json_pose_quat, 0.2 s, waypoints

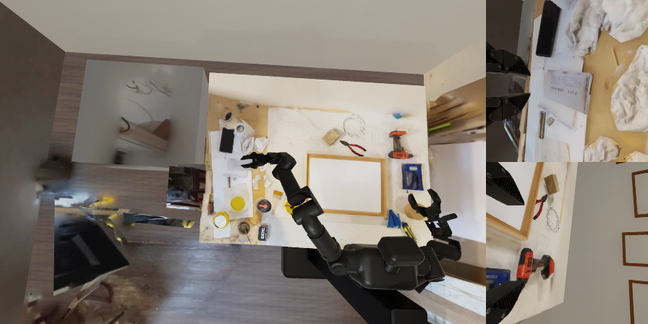R 373 -318 203, 92 29 -26, 30 -95 -1, 108. L 468 696 119, -6 66 -75, -99 -15 -5, 30. Camera 309 690 1514, 11 1 -99, 6 -100 0
{"right": {"position": [0.373, -0.318, 0.203], "rotation": [0.096, -0.785, -0.119, -0.600], "gripper": 0.108}, "left": {"position": [0.468, 0.696, 0.119], "rotation": [0.246, -0.716, 0.603, 0.252], "gripper": 0.030}}

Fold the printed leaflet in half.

{"done": true}
